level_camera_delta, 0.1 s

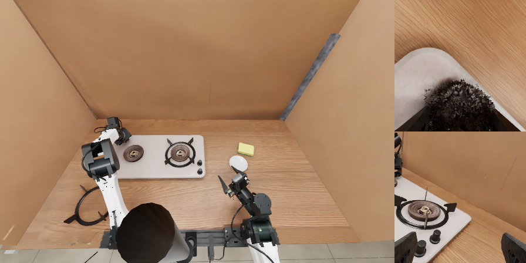R 140 625 289, -53 -1 85, 82 -27 51, 72. L -477 793 613, -21 83 52, 70 -24 67, 52. Camera 834, 1 76 65, 100 -1 0

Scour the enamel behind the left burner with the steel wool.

R500500500500500500501 L501497504502500497499
